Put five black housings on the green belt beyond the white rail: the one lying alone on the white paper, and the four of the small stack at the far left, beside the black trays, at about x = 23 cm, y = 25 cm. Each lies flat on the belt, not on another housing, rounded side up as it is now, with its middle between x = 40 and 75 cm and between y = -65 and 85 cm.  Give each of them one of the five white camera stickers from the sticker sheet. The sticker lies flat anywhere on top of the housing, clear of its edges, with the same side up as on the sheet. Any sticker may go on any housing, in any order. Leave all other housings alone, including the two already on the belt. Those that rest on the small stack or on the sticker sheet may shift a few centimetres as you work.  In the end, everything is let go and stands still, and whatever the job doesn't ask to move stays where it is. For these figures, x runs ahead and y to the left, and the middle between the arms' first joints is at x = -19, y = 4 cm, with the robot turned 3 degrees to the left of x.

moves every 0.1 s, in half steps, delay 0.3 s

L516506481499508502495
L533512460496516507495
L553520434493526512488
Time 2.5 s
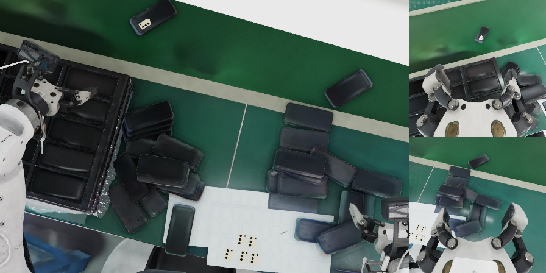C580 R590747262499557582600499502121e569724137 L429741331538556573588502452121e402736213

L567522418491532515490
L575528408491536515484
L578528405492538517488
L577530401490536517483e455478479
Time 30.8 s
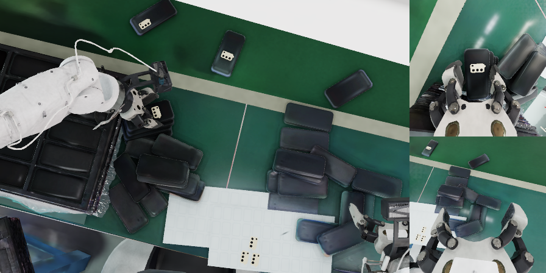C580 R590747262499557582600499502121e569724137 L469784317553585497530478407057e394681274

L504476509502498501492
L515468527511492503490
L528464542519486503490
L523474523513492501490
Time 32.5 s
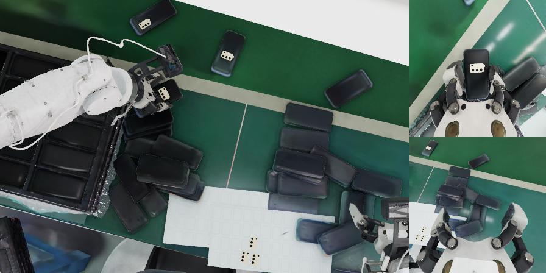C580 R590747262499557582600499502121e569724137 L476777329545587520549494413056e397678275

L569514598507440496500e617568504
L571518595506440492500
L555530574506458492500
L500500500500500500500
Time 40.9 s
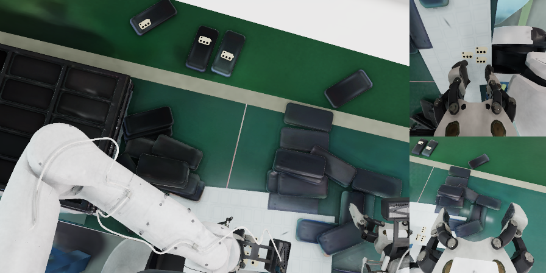C580 R590747262499557582600499502121e569724137 L521779231534594494478502402036e437695276

hold
hold
hold
L502514499
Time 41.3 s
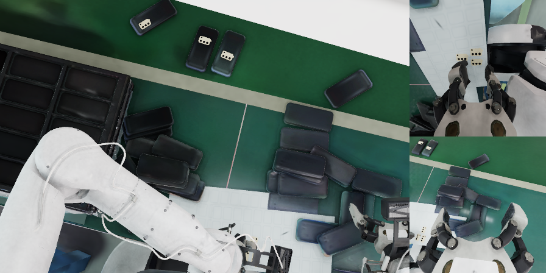C580 R590747262499557582600499502121e569724137 L522780229533594493477501403036e439697275

L505530497
L505532497
L501526496
L499516498
L499510498
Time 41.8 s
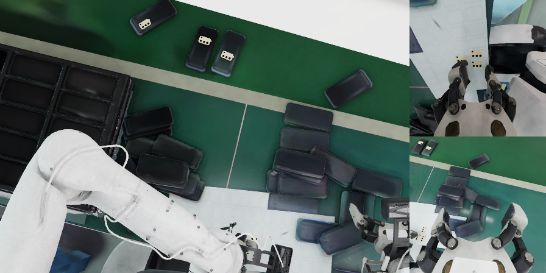C580 R590747262499557582600499502121e569724137 L522784229533594493477501403036e439698274

L499506498
L499504498
L499502498502500499484
L499502498502500499484
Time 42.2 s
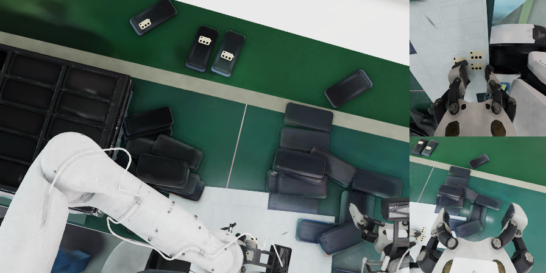C580 R590747262499557582600499502121e569724137 L522786229533594493478501403036e440699273

L498502494500500500490
L499502496500500500494
L497500497496500486494
L495496495493500473494
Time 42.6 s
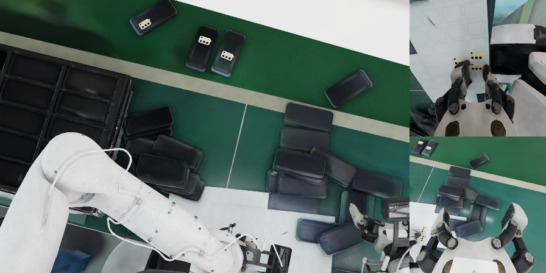C580 R590747262499557582600499502121e569724137 L522787229533594494478502403026e439700273

L485498500491500467504
L489496499493500465500
L487496499493498467500
L489496499491500467500e421522482
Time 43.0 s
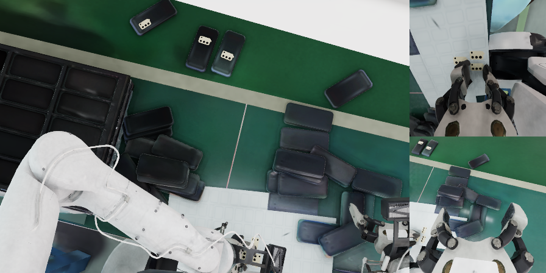C580 R590747262499557582600499502121e569724137 L523786229546588491478502403026e432701274

L490494501495500481500e448516485
L492492502
L495478503
L491466506
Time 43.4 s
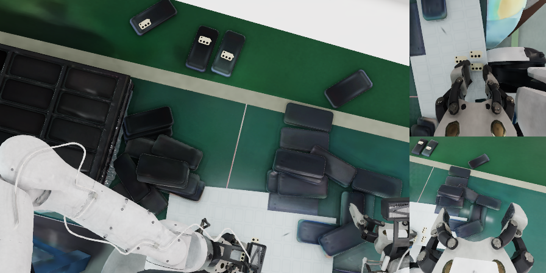C580 R590747262499557582600499502121e569724137 L521784229566574486477502403026e417704272

L494474508
L500488506
L502496506
L502498506
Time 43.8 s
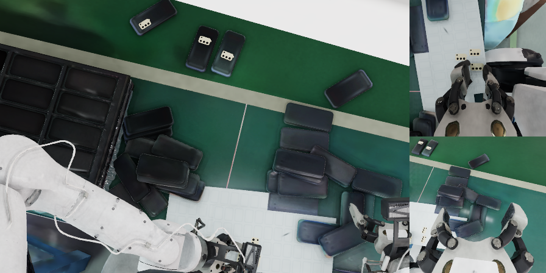C580 R590747262499557582600499502121e569724137 L519781228566573486477502403026e414703272

L502498506
L502498506
L501498504
hold
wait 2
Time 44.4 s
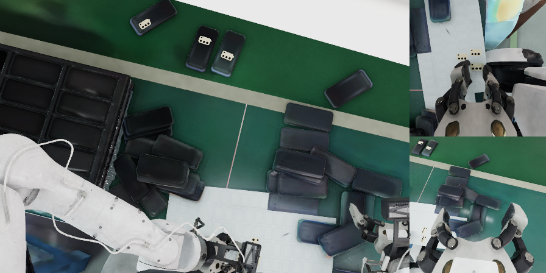C580 R590747262499557582600499502121e569724137 L519780229567573486478502403026e413702273

L489492520499496502500
L475486540497494505500
L458476569498490507500
L444468587496486507500
L438468603496484507500
L436472608496484509500
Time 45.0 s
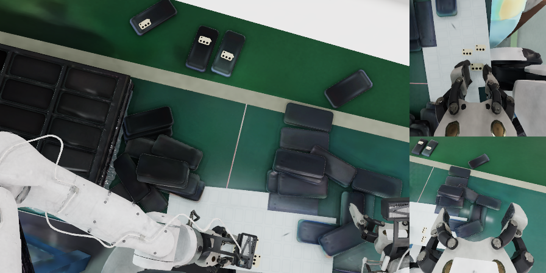C580 R590747262499557582600499502121e569724137 L515778234565575487481500402026e409698273

L432478611496484509500e427466476
L432484611496484509500e435474472
L431496614496482509500
L431498614496482509500
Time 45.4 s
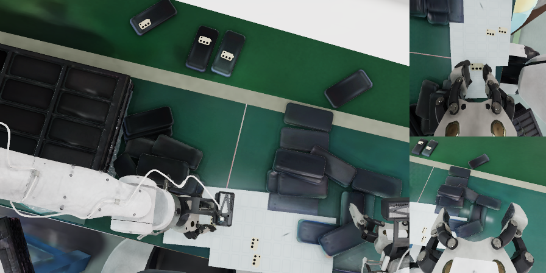C580 R590747262499557582600499502121e569724137 L502772254561579490491495401026e394688272

L429500616496482509500
L431500615496482509500
L429500614497482511500
L429498614497482511500e490500492
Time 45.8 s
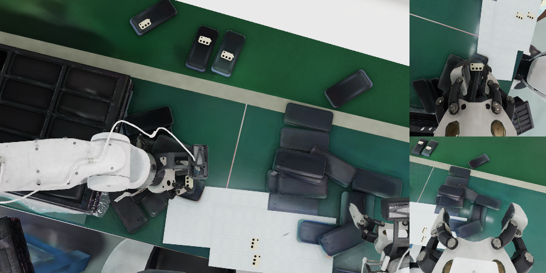C580 R590747262499557582600499502121e569724137 L488771276557582494503490401026e384683267

L439498599496484509500e495506495
L449502582496486507500
L465504555497492505500
L479500537499494502500
